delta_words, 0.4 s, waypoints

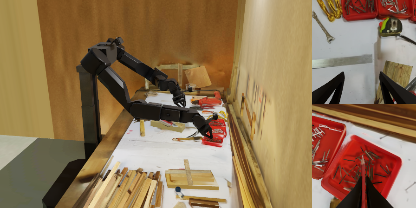R 315 771 1563, 59 80 9, 15 0 -99, 6. L 180 687 1830, 46 88 -10, -19 -1 -98, 57. Camera 807, 0 34 94, 100 0 0

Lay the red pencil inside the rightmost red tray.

R right 7 down 3 away 6 ccw 1 close 6 L right 0 tipaway 0 open 1
